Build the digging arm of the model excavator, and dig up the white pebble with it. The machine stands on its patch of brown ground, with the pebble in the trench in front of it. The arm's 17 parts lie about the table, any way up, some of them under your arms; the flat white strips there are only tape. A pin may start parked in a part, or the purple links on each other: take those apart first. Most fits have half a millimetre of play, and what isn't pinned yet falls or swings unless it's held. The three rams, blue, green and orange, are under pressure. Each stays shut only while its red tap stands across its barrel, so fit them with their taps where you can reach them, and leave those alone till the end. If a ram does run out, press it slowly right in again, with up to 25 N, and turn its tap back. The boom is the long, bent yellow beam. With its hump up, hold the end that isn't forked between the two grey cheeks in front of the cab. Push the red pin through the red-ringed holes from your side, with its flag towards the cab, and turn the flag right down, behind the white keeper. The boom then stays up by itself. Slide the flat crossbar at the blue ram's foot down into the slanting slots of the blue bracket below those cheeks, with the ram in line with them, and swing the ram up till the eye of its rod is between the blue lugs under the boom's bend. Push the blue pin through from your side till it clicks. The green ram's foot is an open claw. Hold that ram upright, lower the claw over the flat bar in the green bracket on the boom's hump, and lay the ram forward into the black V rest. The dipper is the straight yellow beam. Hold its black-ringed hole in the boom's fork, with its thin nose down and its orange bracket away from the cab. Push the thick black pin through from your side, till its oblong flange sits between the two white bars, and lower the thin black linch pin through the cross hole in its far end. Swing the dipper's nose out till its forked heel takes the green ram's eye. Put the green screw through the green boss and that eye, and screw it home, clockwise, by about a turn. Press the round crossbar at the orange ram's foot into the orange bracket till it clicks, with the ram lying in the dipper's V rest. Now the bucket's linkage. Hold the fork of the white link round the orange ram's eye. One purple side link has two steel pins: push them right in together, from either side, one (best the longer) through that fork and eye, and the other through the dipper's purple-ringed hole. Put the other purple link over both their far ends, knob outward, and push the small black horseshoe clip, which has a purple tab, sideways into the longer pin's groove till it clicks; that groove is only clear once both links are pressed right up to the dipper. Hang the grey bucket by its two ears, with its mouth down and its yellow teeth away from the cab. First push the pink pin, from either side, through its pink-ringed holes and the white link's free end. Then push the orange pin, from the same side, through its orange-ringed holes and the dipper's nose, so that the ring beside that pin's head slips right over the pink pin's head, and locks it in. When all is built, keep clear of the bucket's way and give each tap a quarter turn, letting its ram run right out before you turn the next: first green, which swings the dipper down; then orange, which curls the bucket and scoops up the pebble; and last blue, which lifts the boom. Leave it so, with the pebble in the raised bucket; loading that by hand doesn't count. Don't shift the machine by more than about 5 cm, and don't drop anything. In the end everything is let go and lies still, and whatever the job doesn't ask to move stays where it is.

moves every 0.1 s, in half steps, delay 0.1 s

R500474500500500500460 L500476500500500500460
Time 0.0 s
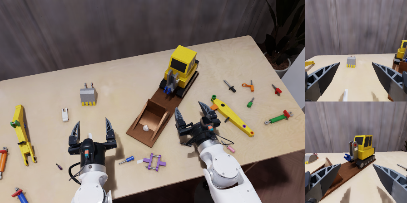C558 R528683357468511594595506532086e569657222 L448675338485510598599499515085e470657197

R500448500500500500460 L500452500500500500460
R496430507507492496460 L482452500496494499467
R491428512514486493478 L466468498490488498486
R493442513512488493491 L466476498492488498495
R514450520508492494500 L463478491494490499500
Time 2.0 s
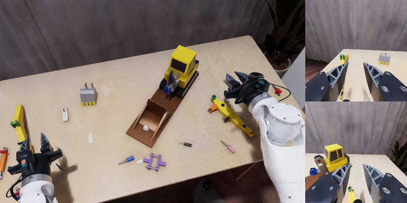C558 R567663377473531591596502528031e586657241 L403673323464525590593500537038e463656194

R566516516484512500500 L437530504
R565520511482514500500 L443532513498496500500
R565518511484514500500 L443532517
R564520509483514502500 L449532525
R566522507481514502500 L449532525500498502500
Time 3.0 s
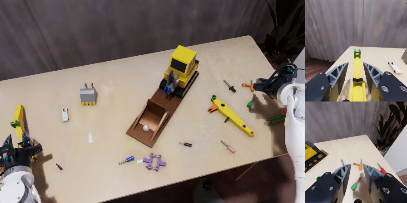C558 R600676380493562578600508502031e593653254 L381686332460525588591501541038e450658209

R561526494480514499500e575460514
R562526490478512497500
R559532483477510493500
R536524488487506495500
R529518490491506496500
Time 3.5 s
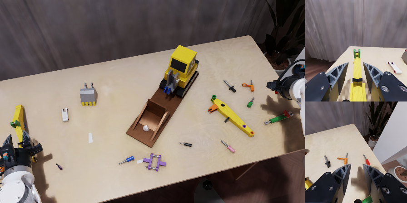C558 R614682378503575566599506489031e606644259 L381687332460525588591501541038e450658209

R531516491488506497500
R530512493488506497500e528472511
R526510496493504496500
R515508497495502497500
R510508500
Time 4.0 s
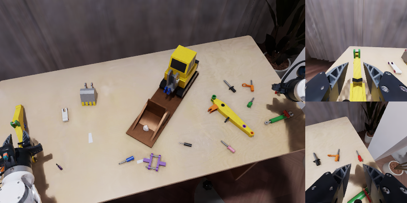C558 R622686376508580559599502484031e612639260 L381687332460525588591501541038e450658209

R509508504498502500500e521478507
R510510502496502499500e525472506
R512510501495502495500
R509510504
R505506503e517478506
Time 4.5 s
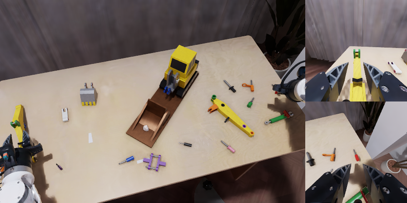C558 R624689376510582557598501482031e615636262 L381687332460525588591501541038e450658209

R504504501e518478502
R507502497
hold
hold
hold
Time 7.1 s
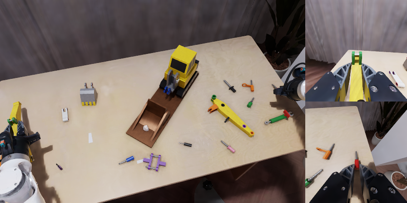C558 R626699384493582557599501510012e619623273 L380681339461524589591500540020e448657216

R501484494 L498496500
R498472491 L498496500
R497470493 L498496500
R495478495 L498496500
R497482495 L498496500
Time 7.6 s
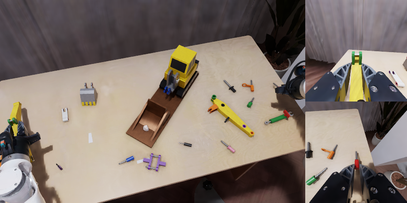C558 R625694382493582556599501511012e622620271 L380681339461524589591500541020e448657215

R497484495 L498496500
R499484496
R497484495
R499484498
R499488498
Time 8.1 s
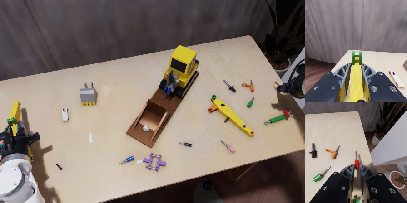C558 R625690381493582556599501511011e624618269 L380681339460524589591500541020e448657215

R498494500e508484500
Re506486501
hold
hold
R500496502
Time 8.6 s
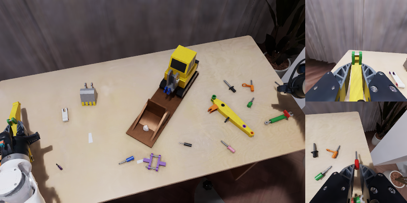C558 R624690381493582556599501511011e625616269 L380681339460524589591500541020e448657215

hold
hold
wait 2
R486496499504494499490
R472490497509486496490
R459490492512478493490
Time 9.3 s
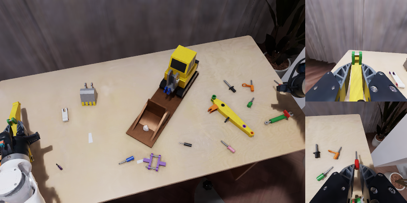C558 R623688381492581558599499514011e626615268 L380681339460524589591500541020e448657215

R451488489512474491490
R446488485515472487490
R442486486520470486490
R442490484520470486490
R444492483518470486490
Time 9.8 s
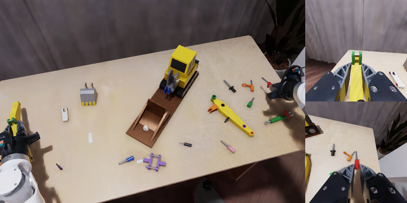C558 R608683379484570570591483538011e630609262 L380681339460524589591500541020e448657215

R447494481518472484490
R446494483520474484490
R444496483522474485490
R446496483522474485490
R449498482520476484490
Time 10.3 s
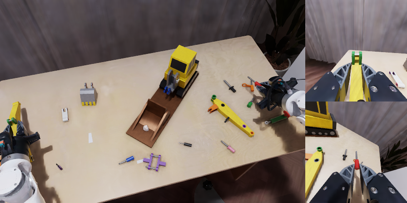C558 R595680377476558578577463552011e632605260 L380681339460524589591500541020e448657215

R450496484523476483490
R448496484525478483490
R448496484525480483490
R444498483525480483490
R446498485525480481490
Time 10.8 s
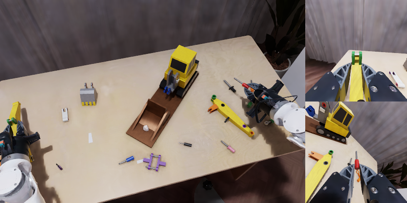C558 R582677374468544584557438554011e632607259 L380681339460524589591500541020e448657215

R446498485525482481490
R445496489526484484490
R443496491527484482490
R445496491527486482490
R446496493529488482490
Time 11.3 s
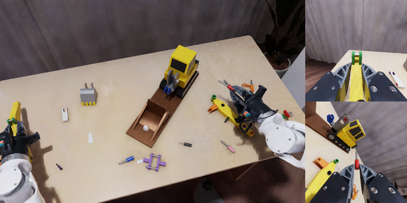C558 R568675371460528587536417543011e629614259 L380681339460524589591500541020e448657215

R444498495529488480490
R441498498527490480490
R438496502529492482490
R435498505529492482490e462556503
R437502506527494482490e459554507
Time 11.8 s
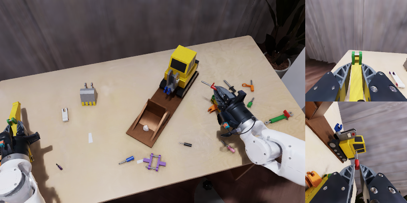C558 R552673370455511588515403520011e623625260 L380681339460524589591500541020e448657215

R466500506514498491490
R469500509510498494490
R466500513512498491490
R465502510512498493490
R475502511510498494490
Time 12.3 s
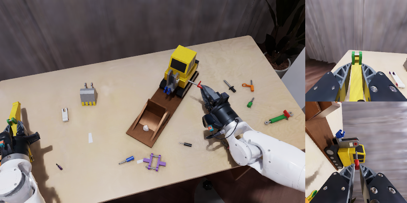C558 R541673372452503588505400506011e616634262 L380681339460524589591500541020e448657215

R479502509505500497490
R484500508502500499490
R484500507502500499490
R488502509
R486502507502500499490
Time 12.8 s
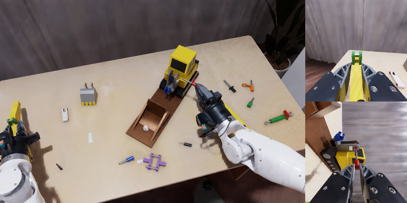C558 R536673374452500588503400502011e612637264 L380681339460524589591500541020e448657215

R486500507
R488500505
R495500505
hold
hold
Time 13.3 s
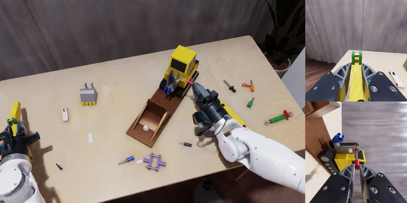C558 R534673375452499588502400500011e611638265 L380681339460524589591500541020e448657215

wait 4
L524494504496502499490
L549486510494504499490
L567482514494508501490
L569484512494510501490
L568482510492510500490
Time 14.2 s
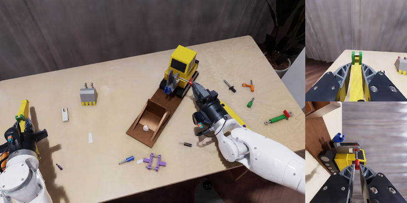C558 R534673375452499588502400500011e610638265 L389678341463528589592501538020e450658214

L568482508491510502490
L568480510491510502490
L570484508490510500490
L570480508490512500490
L568480508489512502490
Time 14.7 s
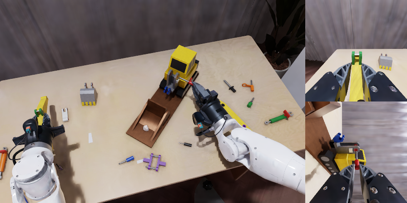C558 R534673375452499588502400500011e610638265 L408673343472537589596504529020e453658212

L568478508489514502490
L568478508489514502490
L566476509491514502490
L566476509492514500490
L566478507489516502490
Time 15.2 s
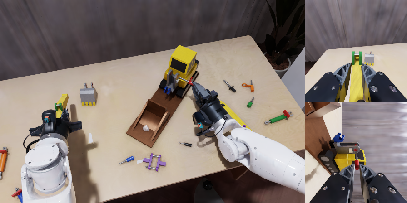C558 R534673375452499588502400500011e610638265 L425668345482545587598506517020e452658214

L568476508489516502490
L568476510489516502490
L568476510489516502490
L566478509490516500490
L566478509490518500490
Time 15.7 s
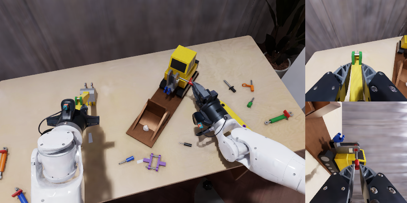C558 R534673375452499588502400500011e610638265 L440663346493553584600506504020e448657220

L562480506487518503490e352430533
L567482503485520505490e372426548
L573484505485522505490e407430556
L566482507488520505490
L559480512491518504490
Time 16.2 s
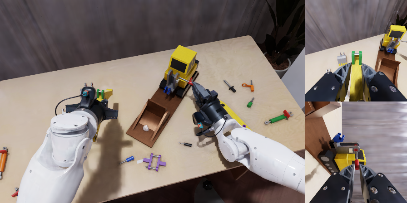C558 R534673375452499588502400500011e610638265 L458658348507561579599505488020e425644229

L559484512489518502490e465448560
L556484513491516502490
L556484515491516502490
L562486515490518500490e489450563
L559484518491516502490e494448562
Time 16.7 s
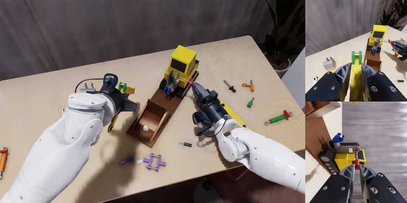C558 R534673375452499588502400500011e610638265 L475653351520568570596502471020e419633244

L555486521493516503490
L559488522494516501490
L560492522492516500490e513456557
L558492524492516500490e514454555
L531494518496508501490
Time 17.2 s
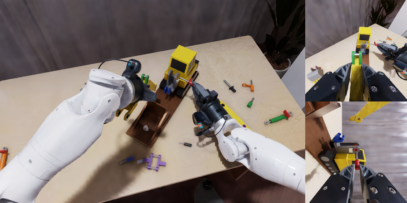C558 R534673375452499588502400500011e610638265 L492650356530573562590499457020e421622259

L525498516498506500490
L529502517496506499490e508468529
L529500517496506501490e507458530
L519498517
L515502516498502500490
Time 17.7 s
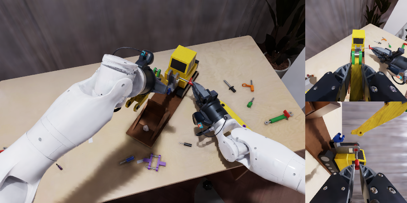C558 R534673375452499588502400500011e610638265 L500648360534574558587497451020e424614267

L511506513e501470515
L505506514e497460514
L499504512499502504490
L501506513
L505506512
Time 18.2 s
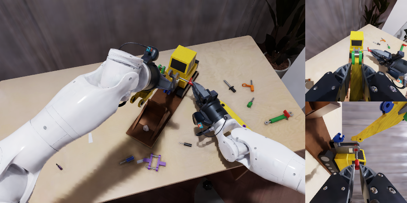C558 R534673375452499588502400500011e610638265 L503648363536574557586496450020e425609271

L504504507e498464510
L501502506e494464507
L488502505
L491506502
L493504503
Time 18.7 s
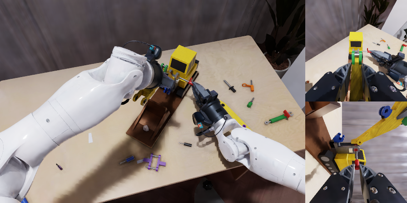C558 R534673375452499588502400500011e610638265 L505649364536574556586496449020e426605272

L494504501
L494504501
L493504503
L496504501
L496504501
L494504501
L494504501
L496504501
L496504501
L496504501
L496504501
L496504501
L496504501
L496502501
L496502501
L496502501
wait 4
L501502504
L504502507497500503490
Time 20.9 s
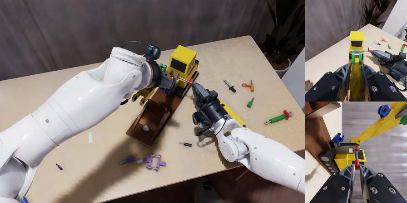C558 R534673375452499588502400500011e610638265 L504649365535575556587497450020e426604272

L506502508e509470514
L509498506500502502490e505462514
L501498506
L505498503
L510498502
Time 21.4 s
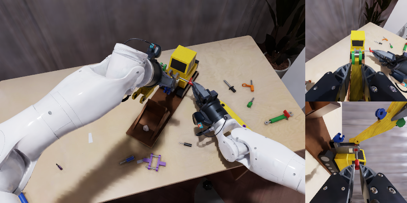C558 R534673375452499588502400500011e610638265 L504650366534576555586498450020e427599274

L507498504e504472507
L507498504e503466507
L503498505
L507498506
L507498506
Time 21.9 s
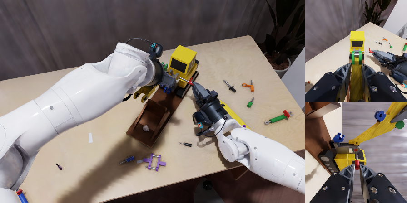C558 R534673375452499588502400500011e610638265 L505650367534576555586498450020e428596276

L506498508
L508500510e510478509
L509500512e512476511
L507500512
L508500510
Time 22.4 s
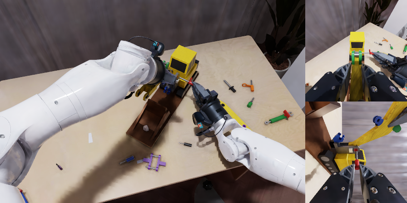C558 R534673375452499588502400500011e610638265 L506651369534576555586498450020e429593277

L508500510
L508500508
L506500508e509484506
L505500505e507482506
L503498505
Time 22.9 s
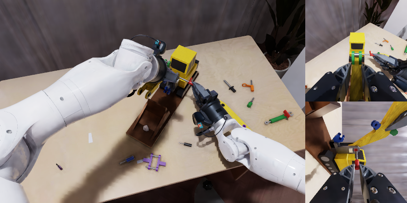C558 R534673375452499588502400500011e610638265 L507652371534576555586498450020e432592279

L503498503
L503496503
L504496501
L502496500
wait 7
R498502500
R496502501498500500490 L502500500502502500490
R493502503
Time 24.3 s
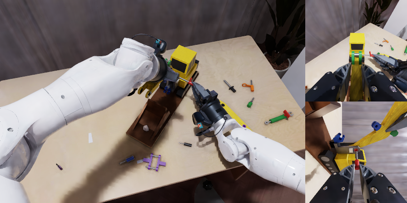C558 R534674375452500588502400501011e610638265 L508651371534576555586498449020e432591279

R493498503
R495500503
R497500503
R496500501 Le502486500
R496500501 Le502484500
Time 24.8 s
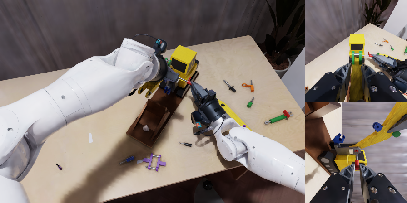C558 R533674376452500588502400501011e609639266 L508651372534576556586498449020e432591279

R495500503
R495500503
R495500503
R495500503
R495500503
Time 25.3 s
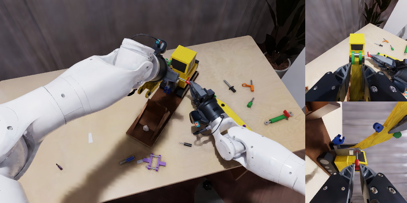C558 R532674376452500588502400501011e609639266 L508651372534576556586499449020e432589279

R495500503
R495500503
R496500501
R495500503
R495500503
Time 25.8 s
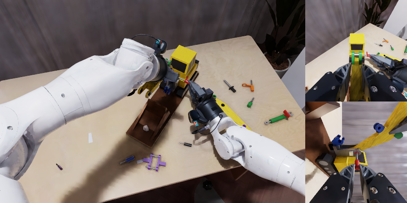C558 R530674377452500588502400501011e608640267 L508651372534576555586499449020e432589279

R493498504
R490500506 Le502488500
R488500505 Le502488500
R488500505
R488500505
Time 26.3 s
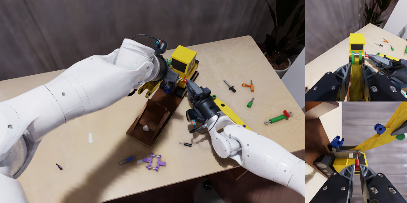C558 R529674378452500588502400501012e606640268 L508651372534576556586499449020e433587279

R491500504
R493500503
R493500503
R495500503
R495500503
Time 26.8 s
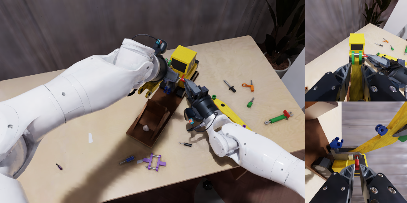C558 R527674379452500588502400501012e605641269 L508651372534576556586499449020e433587279

R495500503
R495500503
R495500503
R493500503
R491500504
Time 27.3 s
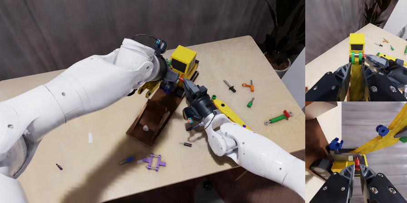C558 R526674380452500588502400501012e604641269 L508651372534576556586499449020e433587279

R491500504
R491500504
R491500504
R491500504
R500500500
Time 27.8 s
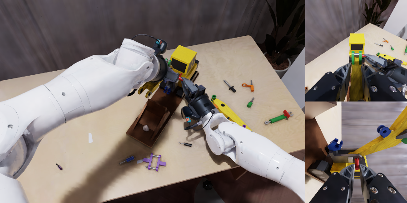C558 R525674381452500588502400501012e603642270 L508651372534576555586499449020e433587279

R500500500
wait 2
R498500500498504500490
R496498501498508500490 L502500500
R496498501500506500490
R496500501
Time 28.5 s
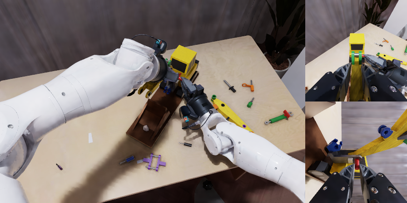C558 R524673381455501589501400502012e602642270 L508651372534576555586499449020e433587279

R496500501
R495500503
R495500503
R493500503
R500500500
